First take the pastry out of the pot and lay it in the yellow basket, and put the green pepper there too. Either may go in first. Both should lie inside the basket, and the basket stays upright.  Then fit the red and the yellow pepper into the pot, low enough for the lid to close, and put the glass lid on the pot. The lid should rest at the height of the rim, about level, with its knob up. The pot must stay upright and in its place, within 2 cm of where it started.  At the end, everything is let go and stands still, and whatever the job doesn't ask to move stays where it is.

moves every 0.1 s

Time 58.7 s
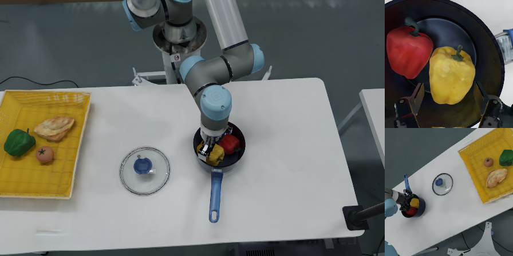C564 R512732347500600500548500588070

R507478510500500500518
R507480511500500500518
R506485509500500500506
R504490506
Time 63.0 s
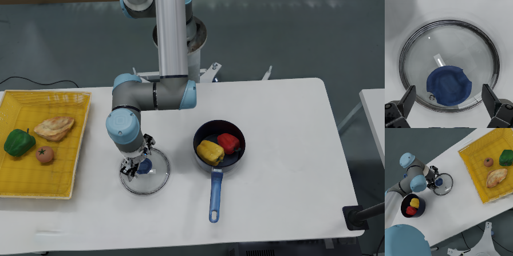C564 R455737333500600500548500587088

R501511501
R501510501
R501510500
R501510500
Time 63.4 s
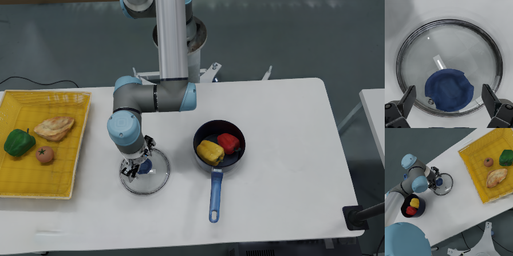C564 R455740333500600500548500587088

R501509500
R501506501500500500460
R501504501500500500460
R501502501500500500460
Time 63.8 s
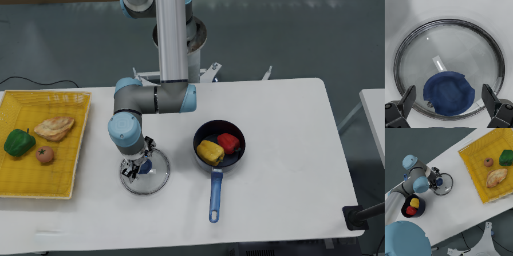C564 R455741333500600500548500587082

hold
R501500500500500500460
R501500501500500500460
R501494501500500500460
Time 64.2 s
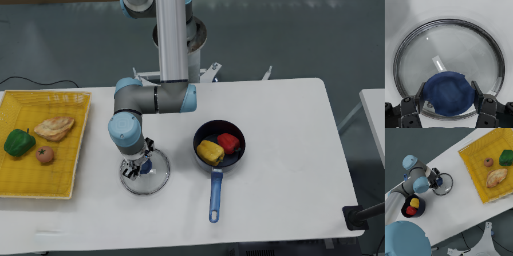C564 R455741333500600500549500587062

R500488501500500500460
R500482501
R500476500
R500473498
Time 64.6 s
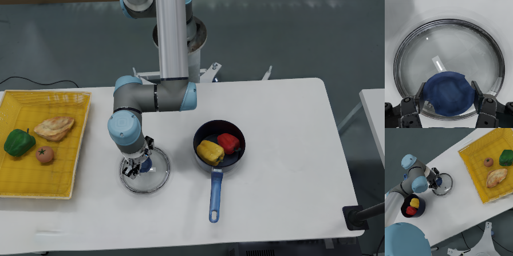C564 R455739334499600501549500587062

R500471498
R500471498
R500471498
R500476498
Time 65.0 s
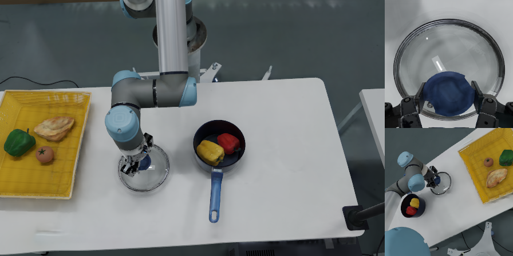C564 R455733334499600501549500587062

R500476498
R500475498
R500473498
R500472499
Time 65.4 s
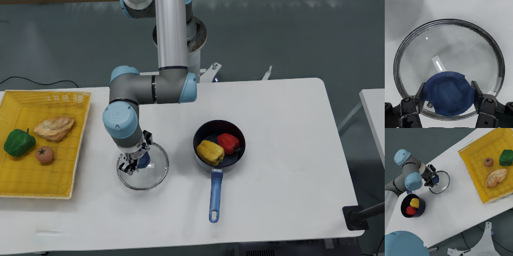C564 R455728334499600501549500587062

R500471499
R500471499
R500471499
R500471498
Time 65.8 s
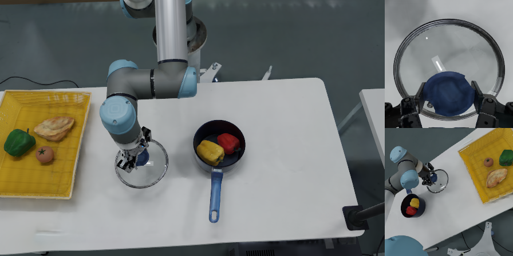C564 R455722334499600501549500587062

R500475498
R500481498
R500487499
R500491499
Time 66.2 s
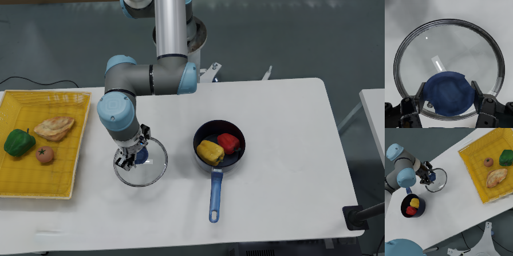C564 R455718334499600501549500587062

R500494499
R500495499
R500495499
R500496499
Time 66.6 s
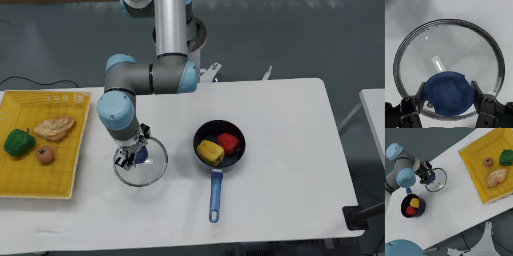C564 R455717333499600501549500587062

R500497499
R500498499
hold
hold
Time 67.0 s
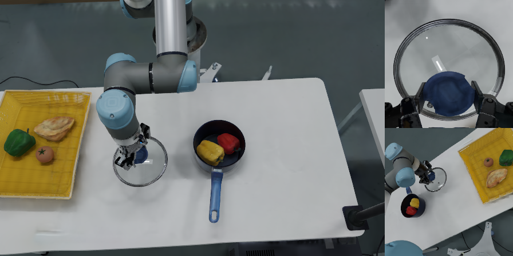C564 R455716333500600500549500587062

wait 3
R515501501
R554499505
R606498514
R653497528
R632497527
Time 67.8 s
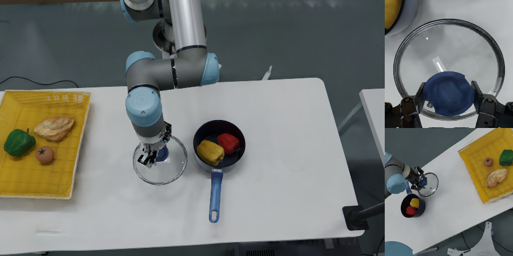C564 R476716335499600500549500587062

R598498523
R604498533
R609498541
R603499543
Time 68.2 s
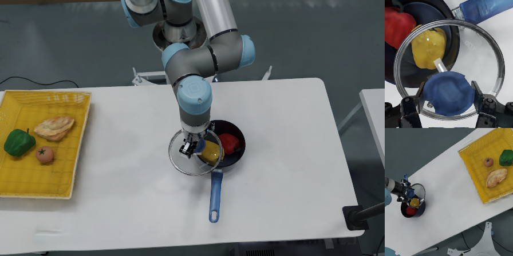C564 R502715342499600500549500587062

R578499535
R549500524
R526500514
R512500507
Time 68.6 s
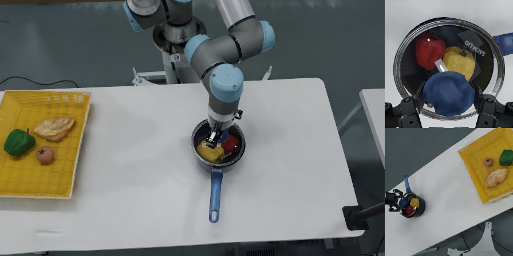C564 R517715349499600500549500587062

R506500503
R502500501
hold
hold
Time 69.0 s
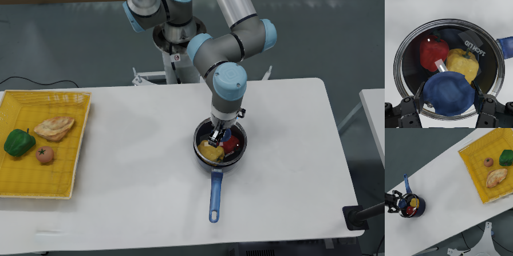C564 R519715350499600500549500587062

R498500499
R498500499
R498500499
R498500499
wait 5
R501505500
R501510501
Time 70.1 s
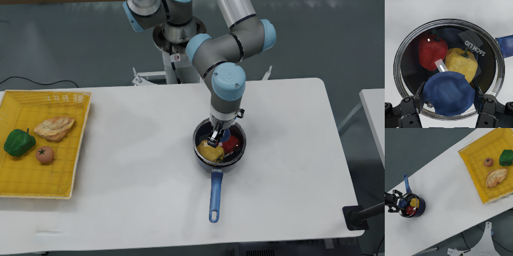C564 R518715349500600500549500587062

R501513501
R500515501
R500513501
R500511501
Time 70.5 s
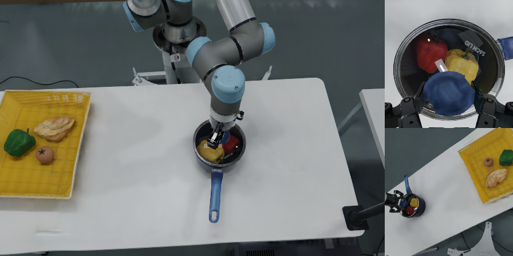C564 R518717349500600500549500587062

R500508501500500500526
R500505501500500500526
R500503501500500500526
R500502501500500500526
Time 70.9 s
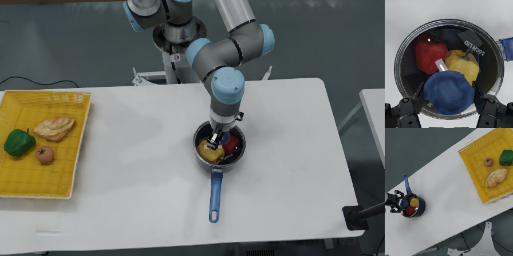C564 R518719349500600500549500587065

R500496501500500500523
R500489501500500500508
R500483501
R500477501
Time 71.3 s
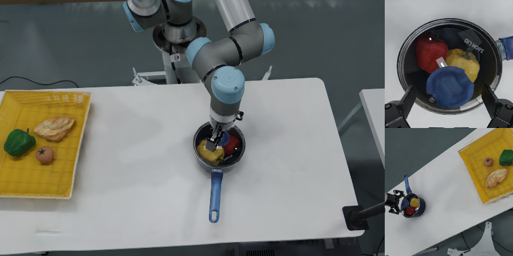C564 R518717350499600500549500587088

R501478500
R501478500
R501477500
R501475500
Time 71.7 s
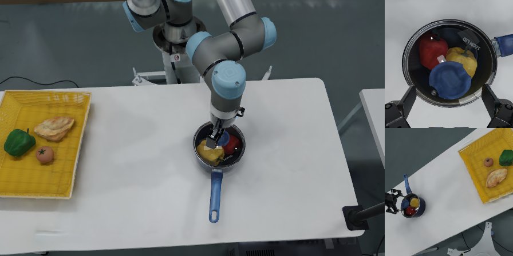C564 R518713350500600500549500587088

R501474500
R501473500
R501473500
R501473500
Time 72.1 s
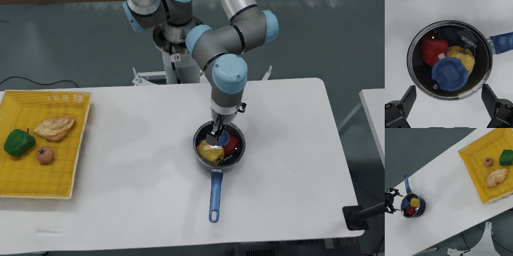C564 R518707350500600500549500587088

R500472500
R500477500
R500483500
R500489500
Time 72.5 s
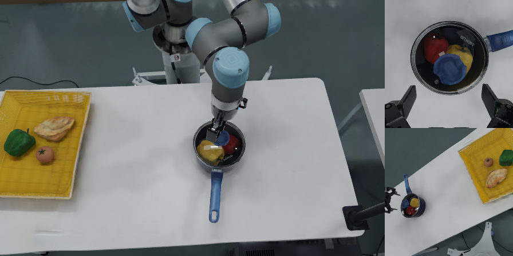C564 R518702350500600500549500587088

R500493500
R500495500
R500496500
R500498500
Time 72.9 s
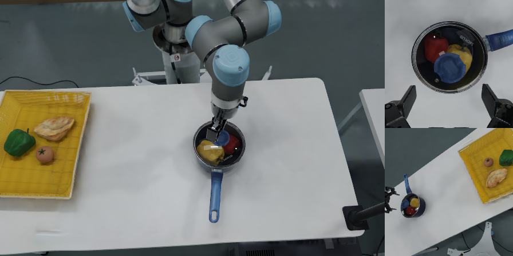C564 R518700350500600500549500587088

hold
hold
hold
hold
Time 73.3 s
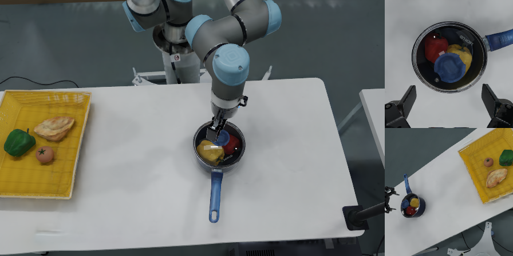C564 R518700350500600500549501587088

hold
hold
hold
hold
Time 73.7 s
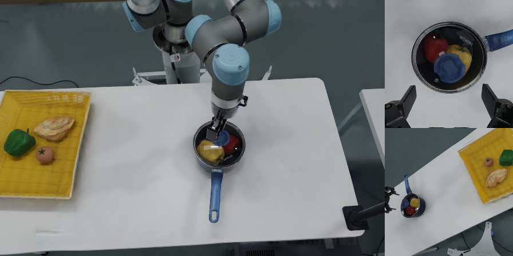C564 R518700350500600499549501587088

hold
hold
hold
hold
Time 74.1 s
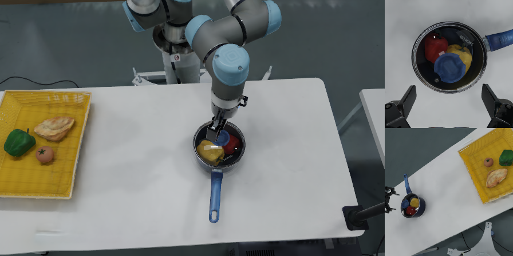C564 R518700350500600499549501587088

done
